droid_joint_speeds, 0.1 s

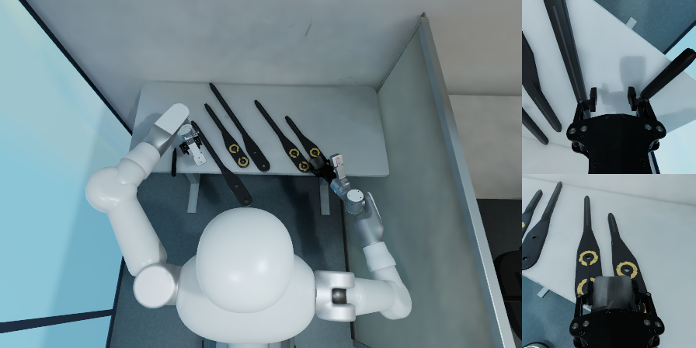R joints 4 52 -17 -98 47 20 12, 529 -265 54, 80 44 -41, 47 -88 -1, 57. L joints -104 30 127 -58 -9 -33 -65, 554 283 79, 8 2 -100, -57 82 -3, 46. Camera -4 -19 1202, 38 0 -93, 5 -100 2

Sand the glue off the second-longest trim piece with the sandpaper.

[0.11, 0.14, 0.17, 0.58, 0.08, -0.19, 0.34, 0.43, -0.07, 0.10, 0.03, -0.02, 0.03, -0.12, -0.02, 0.34]
